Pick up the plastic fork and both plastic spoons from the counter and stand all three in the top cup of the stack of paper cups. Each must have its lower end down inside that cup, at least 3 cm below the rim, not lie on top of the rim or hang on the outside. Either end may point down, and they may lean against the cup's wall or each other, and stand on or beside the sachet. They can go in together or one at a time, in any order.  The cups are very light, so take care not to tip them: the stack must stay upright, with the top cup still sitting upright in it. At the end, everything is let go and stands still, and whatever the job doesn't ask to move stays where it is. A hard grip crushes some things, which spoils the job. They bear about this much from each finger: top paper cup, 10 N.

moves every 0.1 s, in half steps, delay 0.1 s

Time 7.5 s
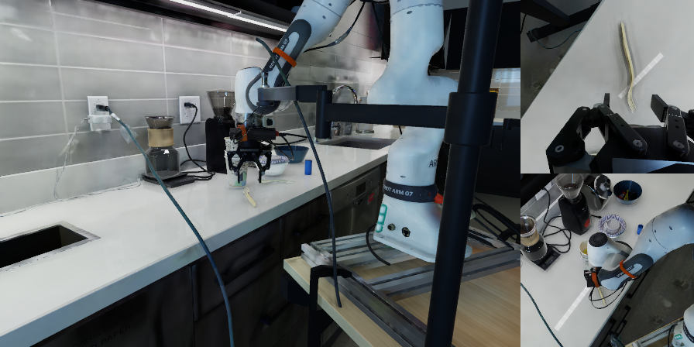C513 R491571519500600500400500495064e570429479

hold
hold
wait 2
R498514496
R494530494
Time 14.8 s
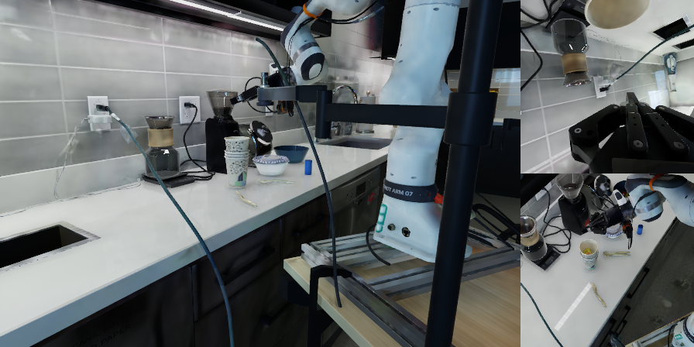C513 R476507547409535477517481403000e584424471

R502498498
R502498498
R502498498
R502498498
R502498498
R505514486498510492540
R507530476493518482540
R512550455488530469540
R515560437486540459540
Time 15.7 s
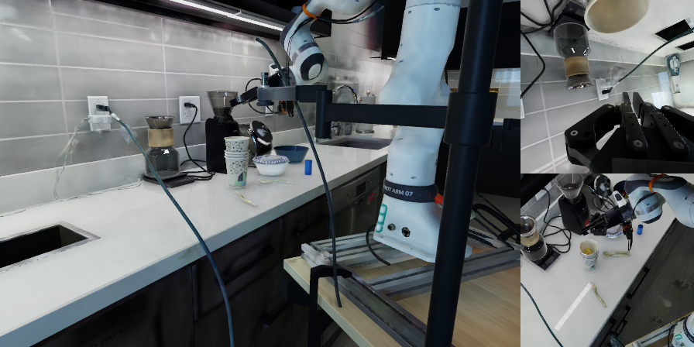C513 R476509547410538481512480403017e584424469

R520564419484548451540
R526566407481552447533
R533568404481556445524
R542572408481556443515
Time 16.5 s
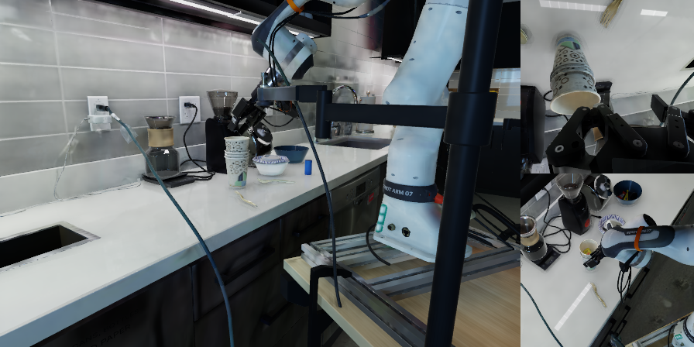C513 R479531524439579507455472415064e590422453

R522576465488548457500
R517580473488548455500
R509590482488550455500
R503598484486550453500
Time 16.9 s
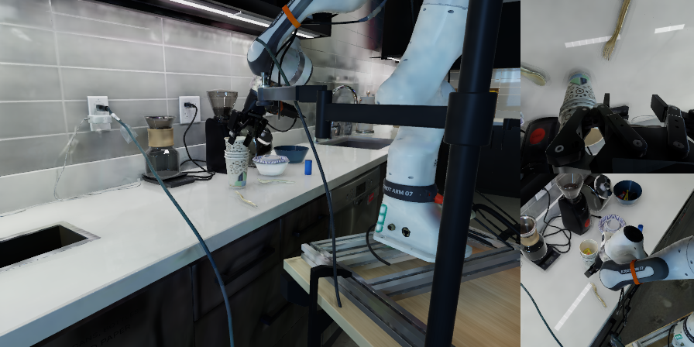C513 R482541517460591513432481429064e585423451

R500604490484554451500
R494606496482556449500
R488602503480556453500
R484600507480554455500e429548686
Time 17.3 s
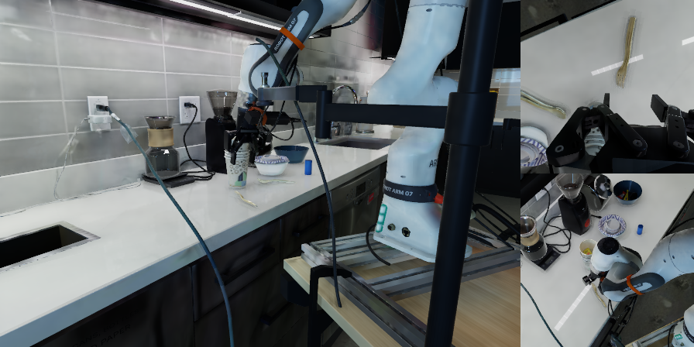C513 R486556514488598514415497448064e576424459

R481594511482546463500
R481588511484538469500
R482564509489524479500
R484540507495514486500
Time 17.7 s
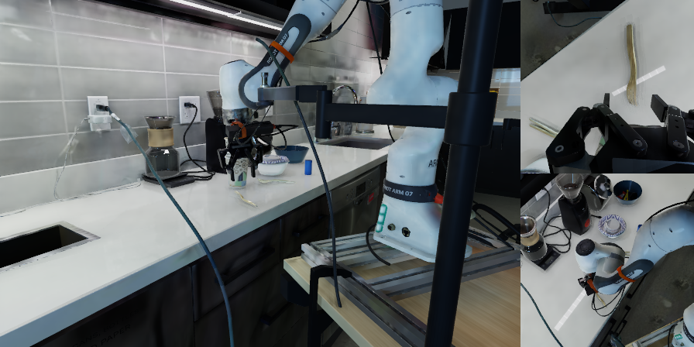C513 R487568515509599506406511467064e569429479

R484520505500508492500
R488506505504504496500
R492502502506502496500
R494500502506502496500
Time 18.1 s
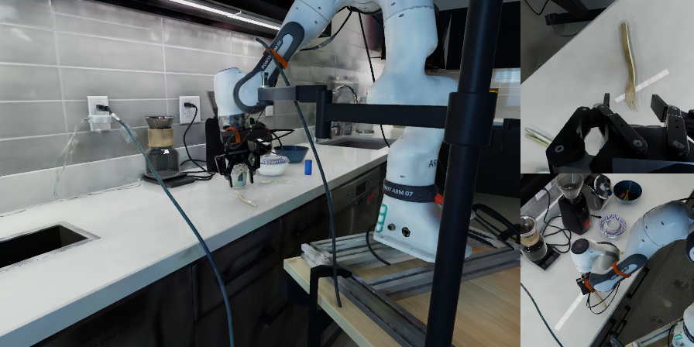C513 R485571515512599502405512471064e566432485

R496502502
R496502502
R498504504
R500504502
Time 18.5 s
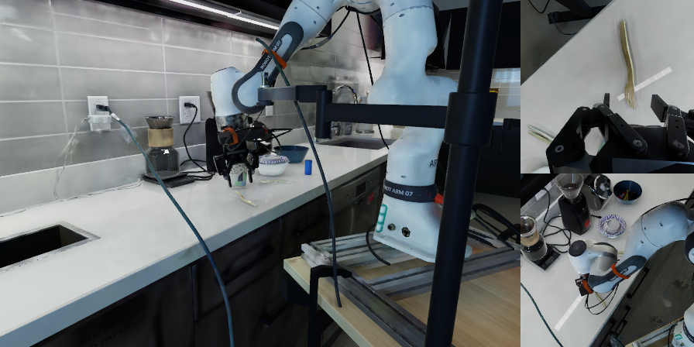C513 R485571515514599504405514472064e565433485

hold
hold
hold
hold
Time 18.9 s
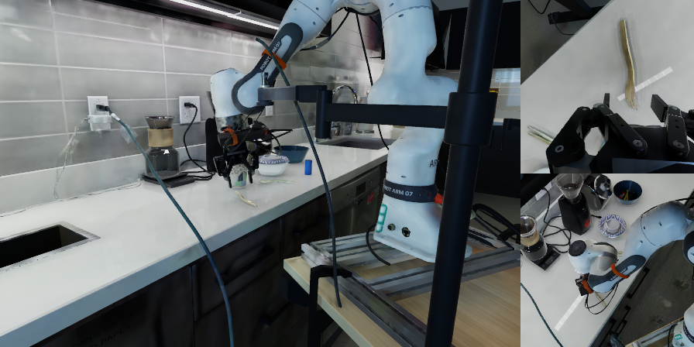C513 R485572515514599504405515472064e565433486

hold
R500512496502498496500
R500526494502496492500
R500538492504496490468
R500546492501498488468
R500544494500498492471
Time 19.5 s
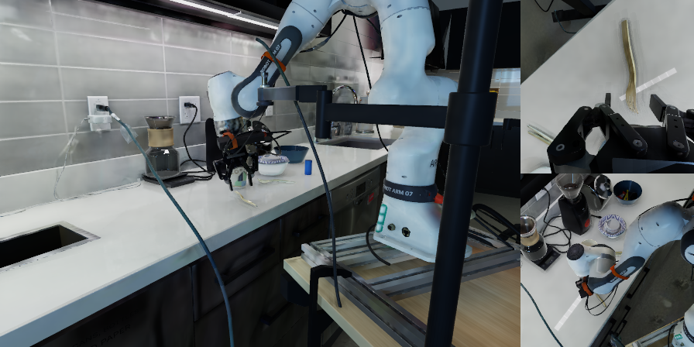C513 R485575515517598506406519470056e563434487

R500538498500500494481
R498524502500500498491
R498512502
R498504502
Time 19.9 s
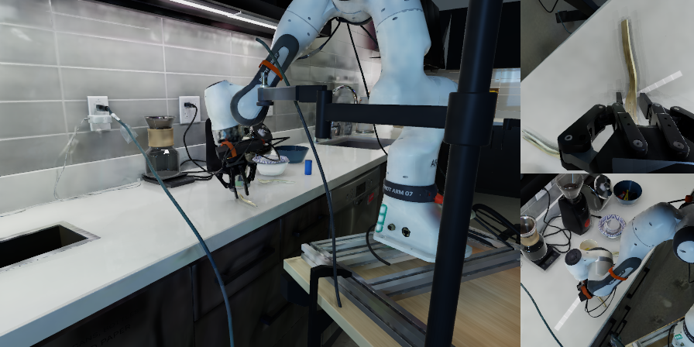C513 R485580514520598506407521470032e560437491

hold
hold
hold
R498500498500500500468
R500500498500500500468
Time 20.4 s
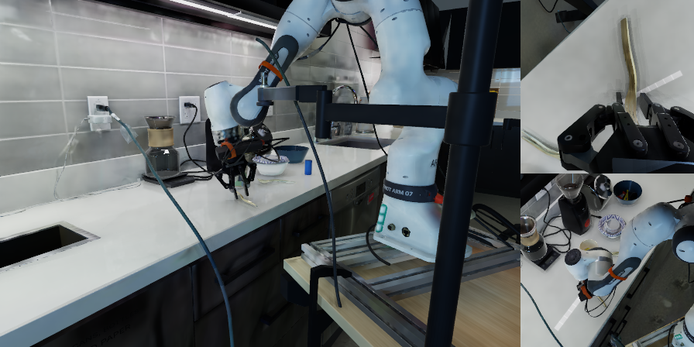C513 R485580514520598506407521470031e560438491

R500500500500500500471
R500500500500500500481
R500500500500500500491
hold
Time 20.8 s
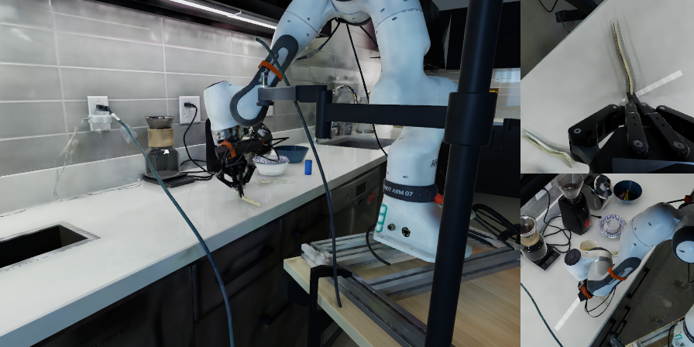C513 R485580514520598507407521470002e560438491

R502502498
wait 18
R502490498
R500478498
R500458500500496506499
R498436502500492510499
R500410508505482522499
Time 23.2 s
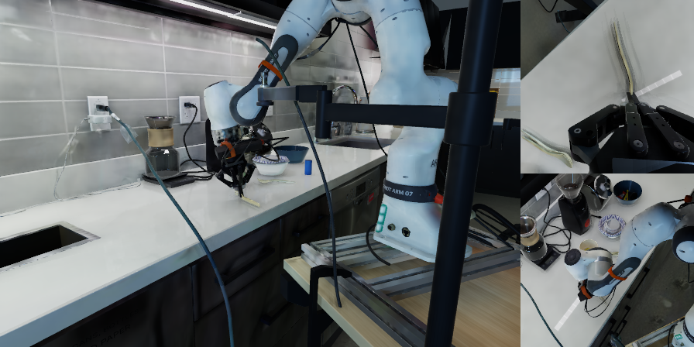C513 R485579514520598506407521469001e561437490

R501392514510472534499
R507376518514464543499
R517366519518458547499
R525362523522458547499
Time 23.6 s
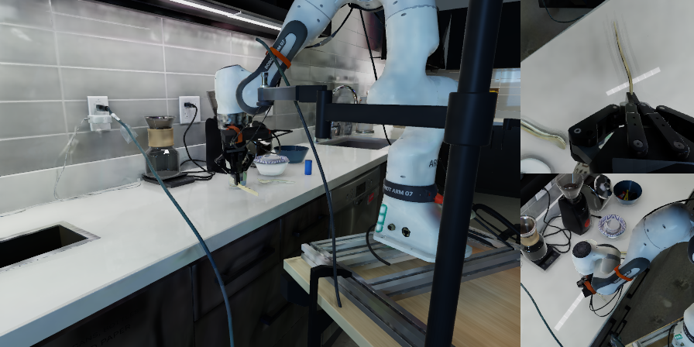C513 R481568514502600506409505459001e568430480

R531364529526458547499
R531366531530458547499
R526366531530458547499
R519364529528458549499
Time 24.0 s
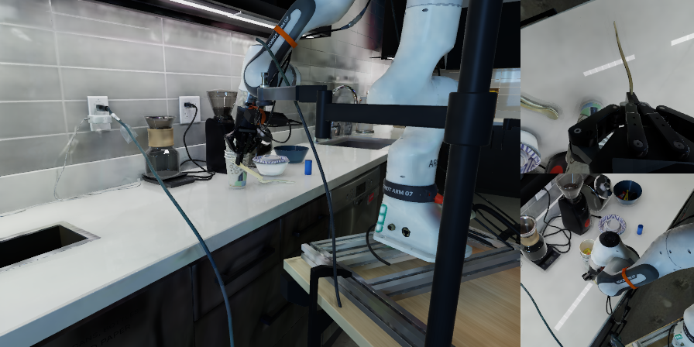C513 R483552516476597509420486442001e578424458

R513362527526456551499
R507360528525454555499
R503360530523452557499
R500358534523452559499
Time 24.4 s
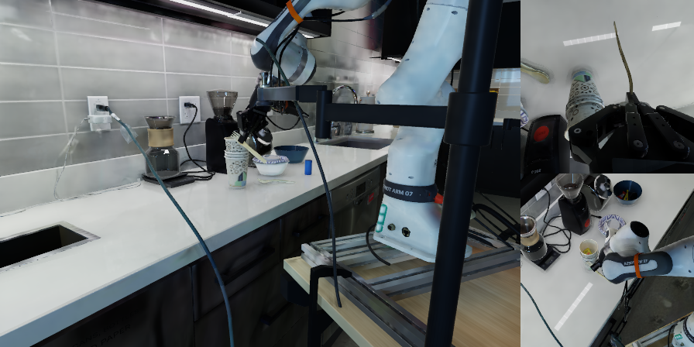C513 R485535521451587511439475425001e590423448

R496358536521450559499
R486360545519448561499
R475358557519448563499
R464378576521450563499
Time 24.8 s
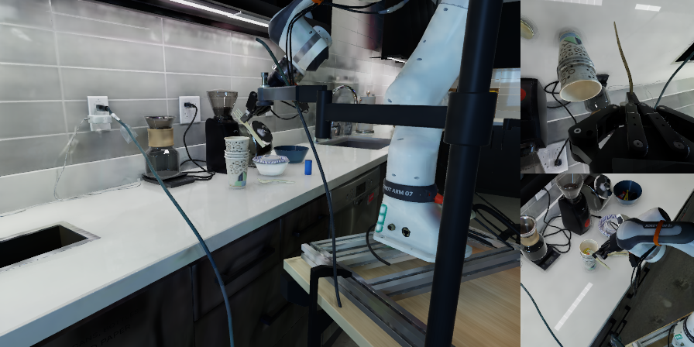C513 R486519526428569502466467412001e601423450

R456400590521452561499
R451438596521458553499
R445470599520462547499
R444494591518468537499
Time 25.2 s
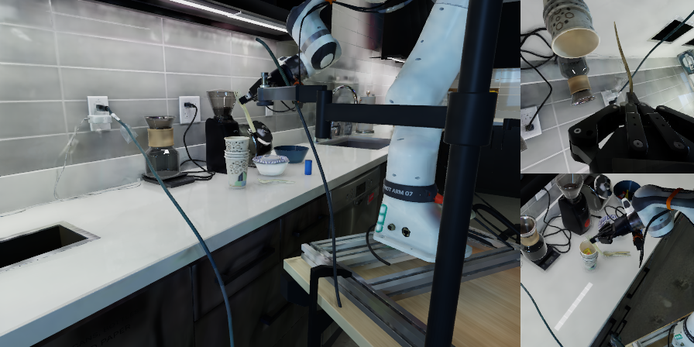C513 R484506536412546487496467406001e600423457

R446504581516472533499
R455502562513482523499
R466492546511490516499
R477482531510496510499
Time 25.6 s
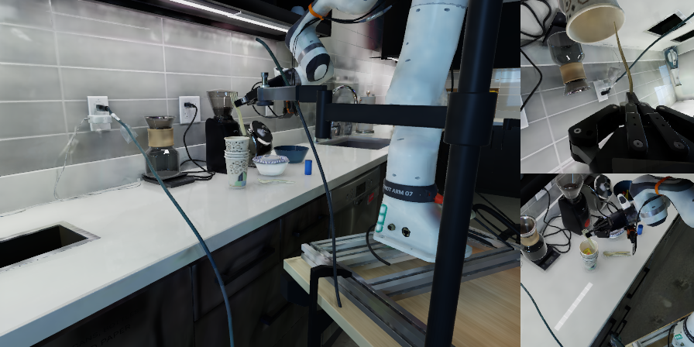C513 R479509544409535478512471405001e588423469

R483470523508498510499
R489466519508498510499
R489466515508498510499
R493474512506498508499
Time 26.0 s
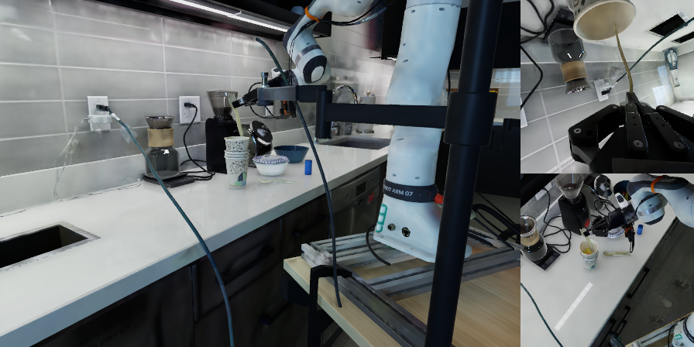C513 R477509546409534477514473405001e585424471

R496486510504500506499
R500496506
hold
R500504500
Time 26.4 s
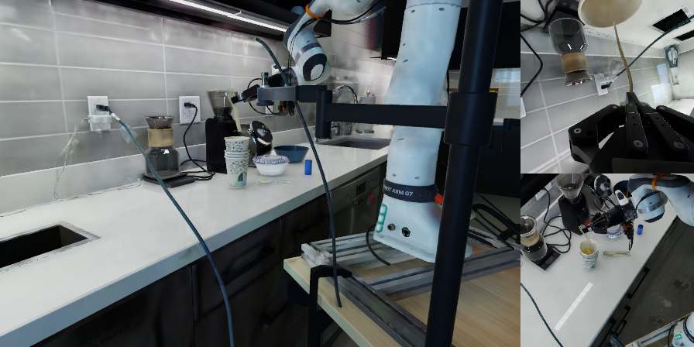C513 R477506547408532478515476404001e585424471

R500504498
hold
hold
hold
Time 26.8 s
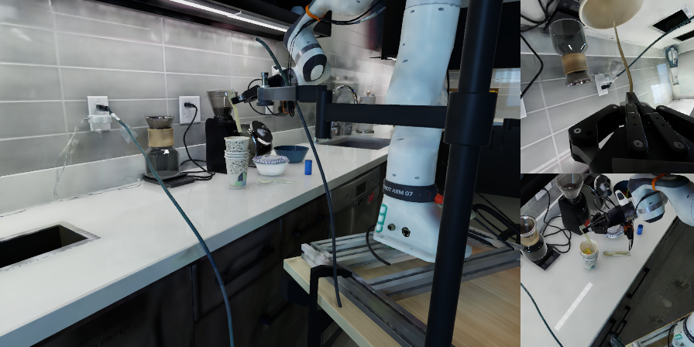C513 R477506547408532478515476404001e584424471

hold
R496512496500498494499
R492526496502498490499
R488546497503498484499
R486564499507496478499
R488582503507496476499
R492592504507496478499
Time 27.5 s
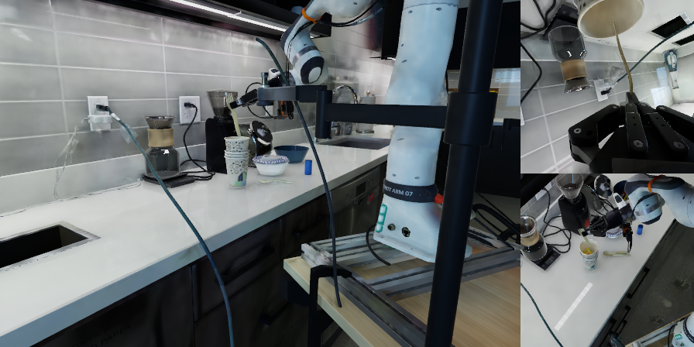C513 R475511546409535477515475404001e582425473

R496596506507498484499
R500594508507500488499
R500584510506500492499
R501570512504502494499
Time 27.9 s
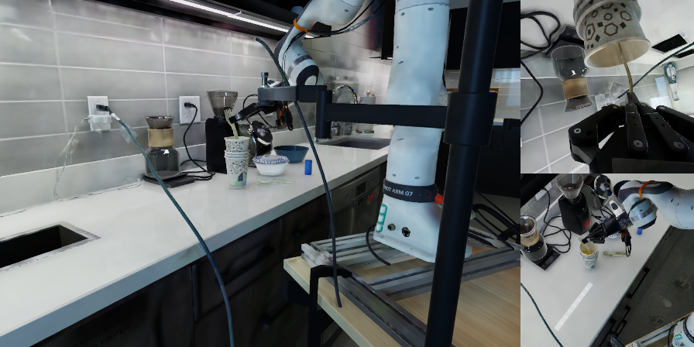C513 R475524545412541476515476404001e577426476

R501556512504502496499
R498542510
R498524510
R496512508
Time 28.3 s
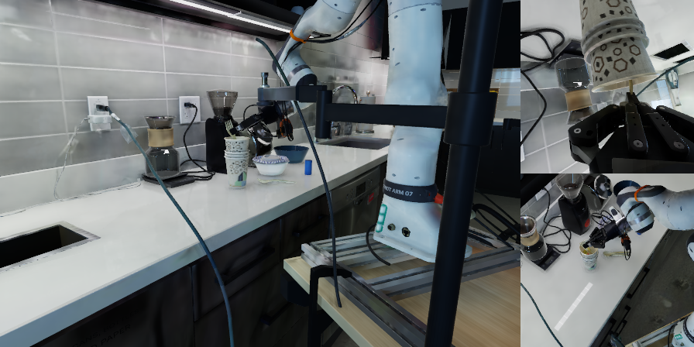C513 R475533546413543476515476404001e572428479

R496502508
R496498506
R498498506
R498500506
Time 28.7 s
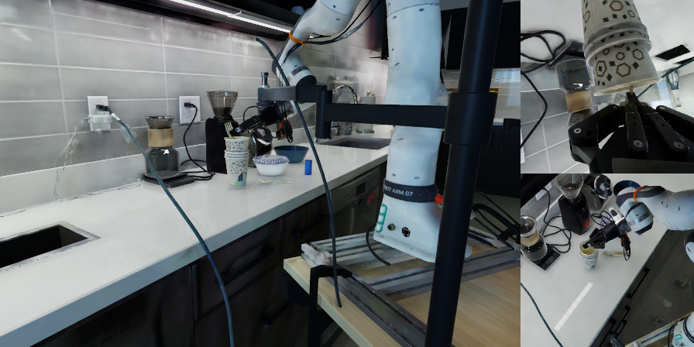C513 R475534546413543476515477404001e572429480

R500500504502502498531
R500500504502502498531
R500500502502502498528
R500500502502502498518
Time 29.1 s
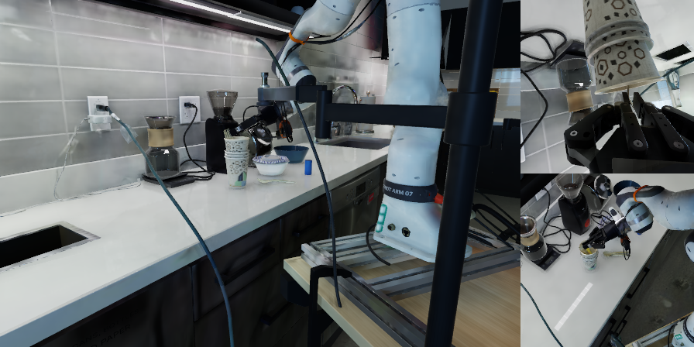C513 R475533547413543477514477404018e572429480

R500500500500500498509
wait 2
R518486503
R534474508
R559462515501500484500
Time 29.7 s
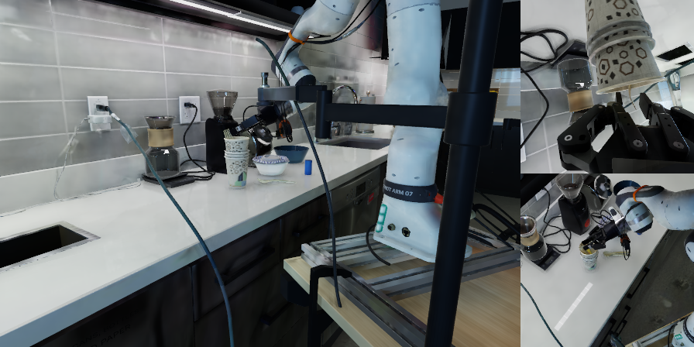C513 R475533547413543477514478404032e572428480

R579454516503498470500
R599466521504500450500
R607478525505500440500
R605516527505502432532
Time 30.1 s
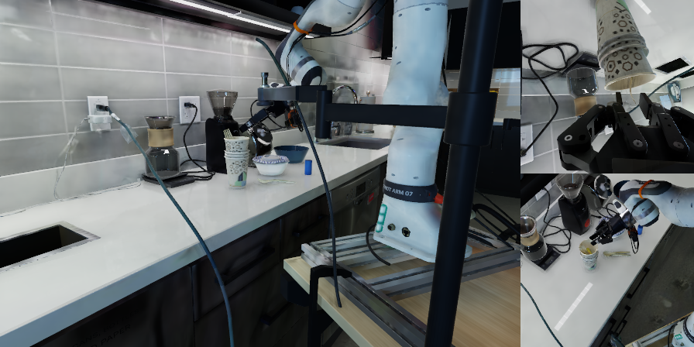C513 R486530552421558478512479403032e577426477

R598548529505502428532
R580584530504502426529
R564604531504502424520
R546620534506502422510
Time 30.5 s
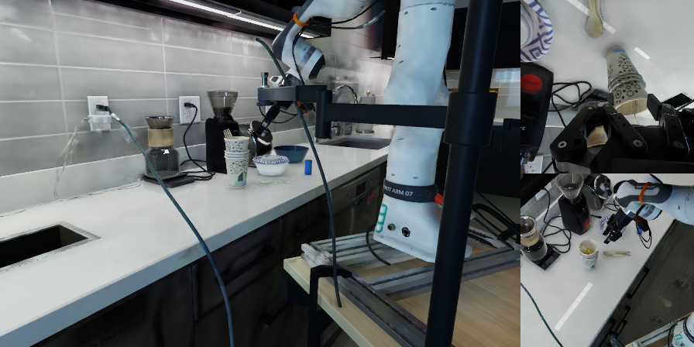C513 R500536556446582481505480402058e580425475

R532628537506502422500
R518632537506502422500
R512632537508502422500
R508624536509502428500
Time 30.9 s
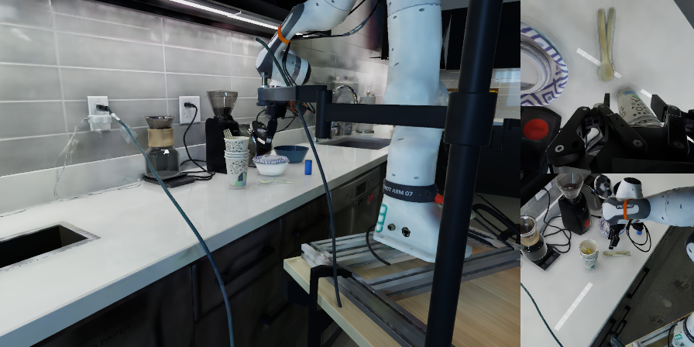C513 R506552559480597484499483401064e570430481

R508614532509502432500
R509594524505504444500
R515578517504504454500
R517546515502504468500
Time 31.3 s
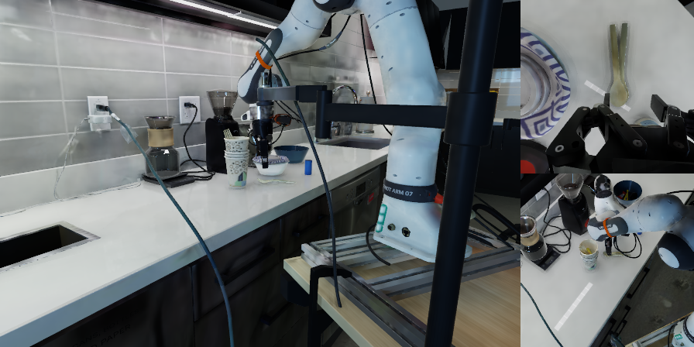C513 R505569562509599488496488401064e555438487

R519520513501504478500
R519500511501504484500
R520490507499504488500
R520488503499504488500
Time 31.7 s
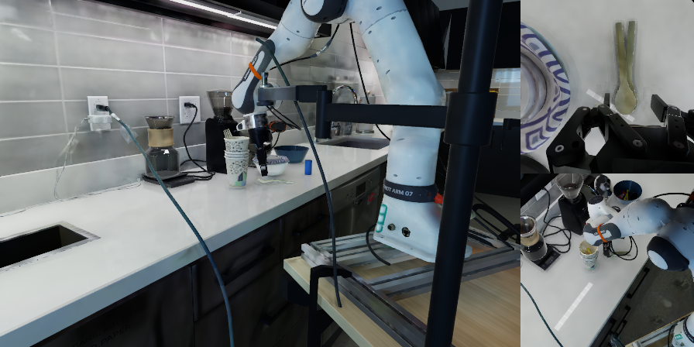C513 R505575563516598489495490401064e550442489

R520490501500504490500
R514494499500504492500
R508498498500502494500
R504500498
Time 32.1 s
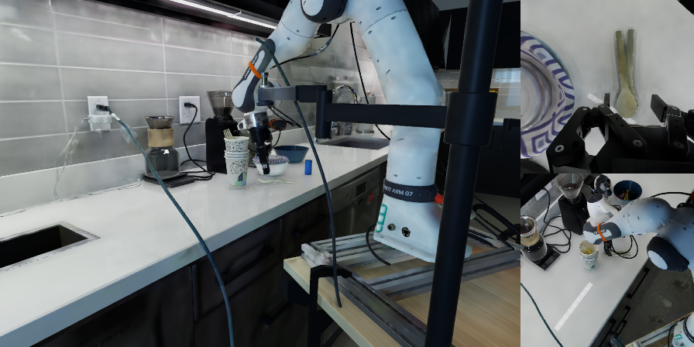C513 R507573564519597488493490401064e550442489

hold
hold
hold
hold
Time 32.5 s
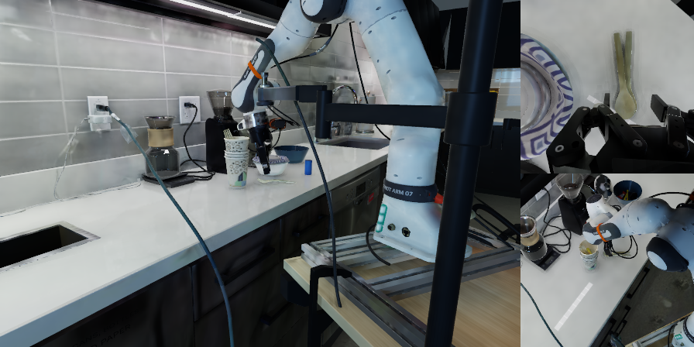C513 R507573564521597488493490401064e550443489

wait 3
R512508499500496502474
R526518501500494502474
R536530500500490502477
R542538498500488502487
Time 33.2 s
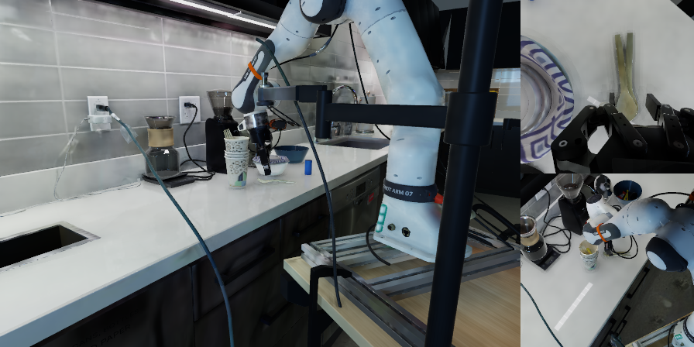C513 R509574564521597488493490401046e549443489

R534540498502490504500
R524538497502492504500
R514526497502492506500
R506516498500492506500
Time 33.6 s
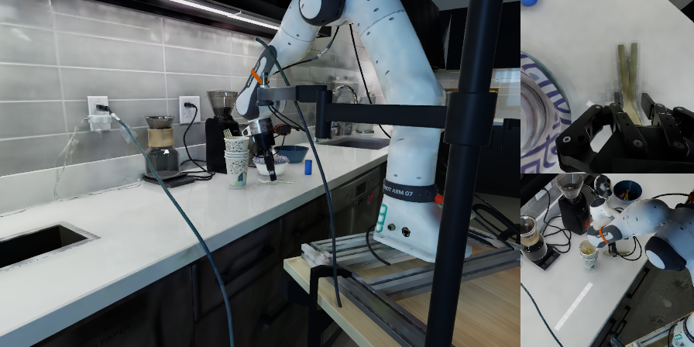C513 R513579564523597489495489401037e549444490

R504508500500494506500
R502504500500494506500
R502504500502494506500
R500504500502494506500
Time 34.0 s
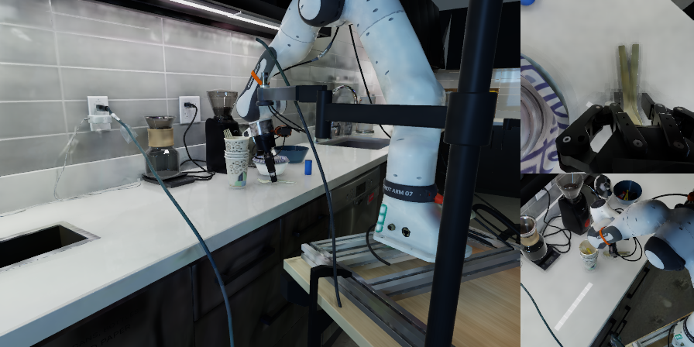C513 R514580564523597489495490401037e549444491

R502504498500496506500
R502500494
R502500494
R502500494
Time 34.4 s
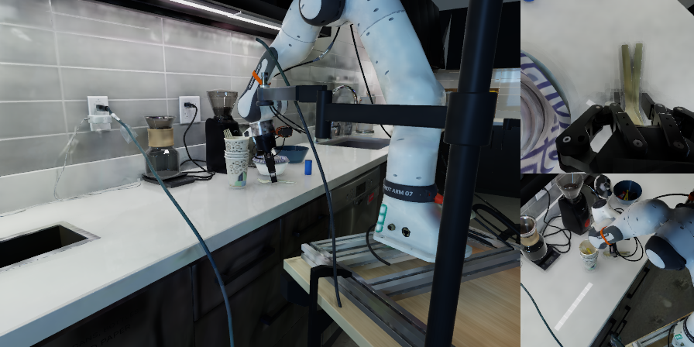C513 R514581564521597490498490401037e549444491

R502500494
R502500494
R502500494
R500500496500500500462
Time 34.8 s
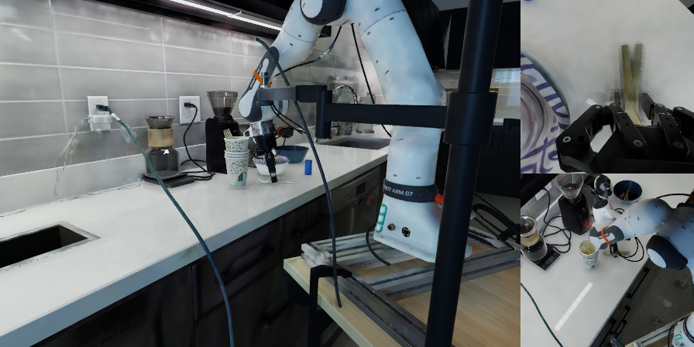C513 R514581564521597490498490400037e550443491

R500500496500500500462
R500500498500500500465
R500502498500500500475
R498500500500500500485
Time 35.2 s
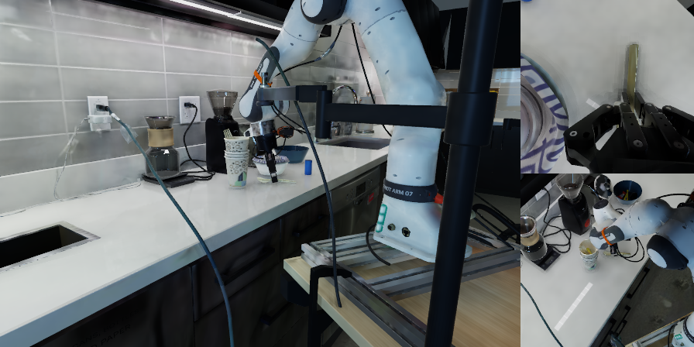C513 R514581564520597490498490401014e550443491

R498500500500500500487
R498500500500500500487
R498500500500500500487
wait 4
R496486500
R494470500
R490442498
R490414498
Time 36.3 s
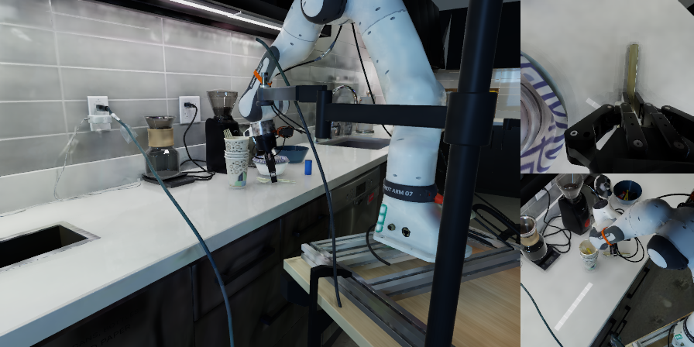C513 R513580563520597490498490400013e551442490

R490382494498500504490
R488358493498500508490
R485342489497496528490
R485334487494492546490
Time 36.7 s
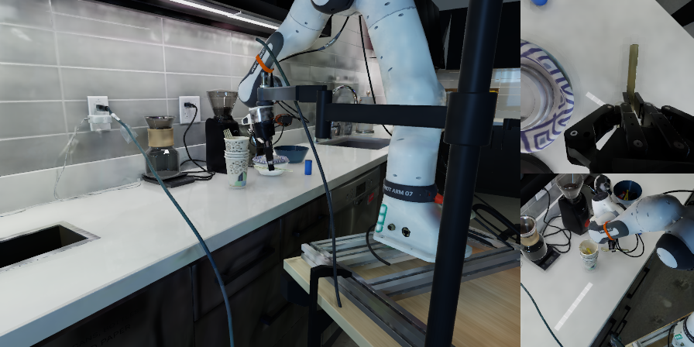C513 R510566563516598490500490400013e557437486

R487332479491488561490
R491334472489488569490
R484336467489486571490
R476340461491484572490
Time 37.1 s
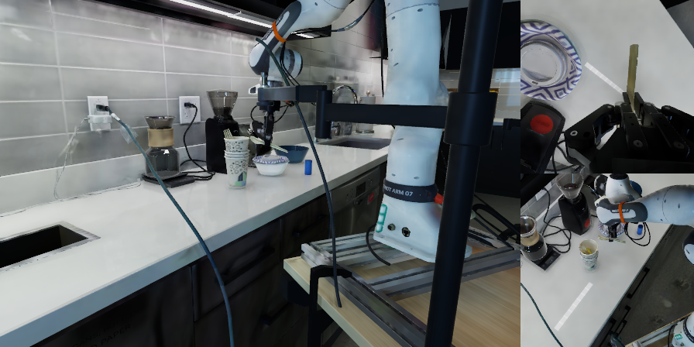C513 R506543563488599488508489401013e572428479

R460346456491484572490
R448352454491484572490
R427372449491484572490
R411390448493484570490
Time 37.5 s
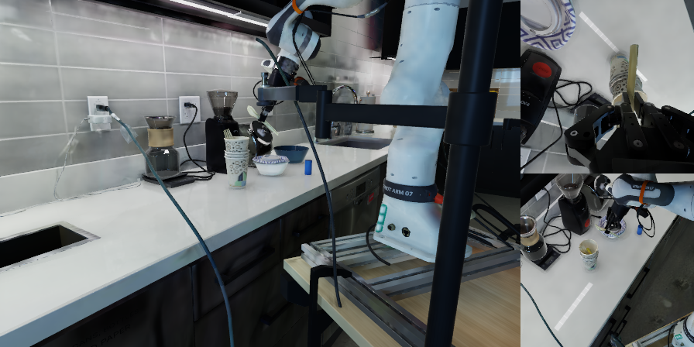C513 R499521558454587483519490402013e584424471

R404432451493484564490
R400466453495486558490
R410496460494486550490
R422512470496488542490
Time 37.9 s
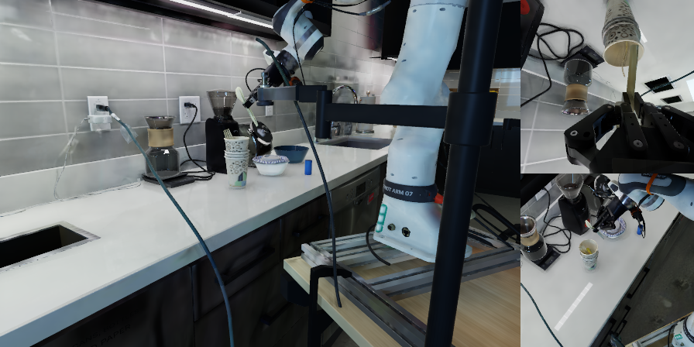C513 R486510550430567477527495404013e586423468

R449512486497492528490
R470506499499494516490
R482496505498496508490
R488486507498498506490
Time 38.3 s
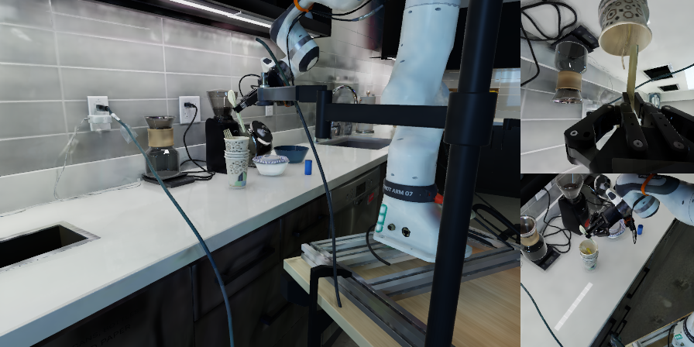C513 R479514547423558473531498405013e583424471

R488484507498498506490
R488484507498498506490
R490486506
R494492508
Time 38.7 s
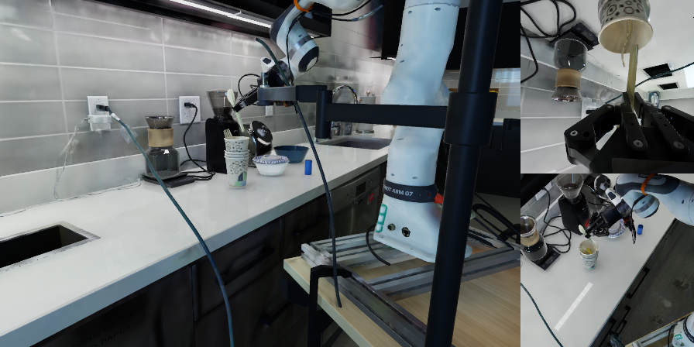C513 R478513546422556473531498405013e583424471

R496498508
R498504506
R498506504
R498504500
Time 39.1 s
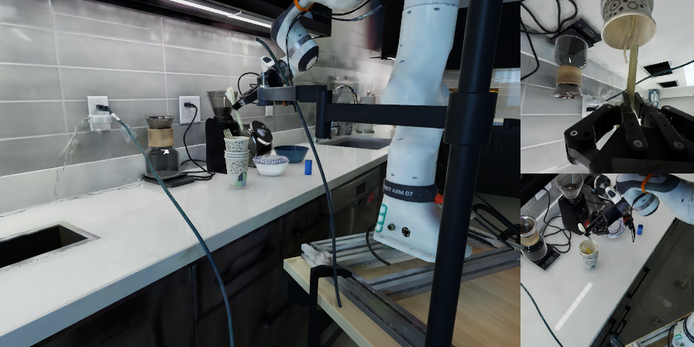C513 R478512547421555472532498405013e582424471

hold
hold
hold
hold
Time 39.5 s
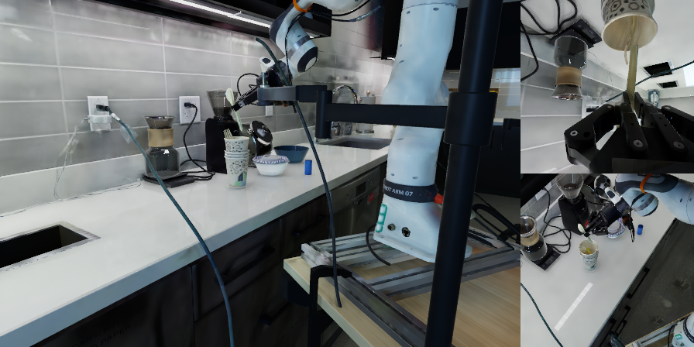C513 R477512547422555472532498405013e582425472

hold
R500512498502500500490
R498524498504500498490
R498544498506500496490
R496562498506500494490
R498580498508500494490
R498590500508502494490
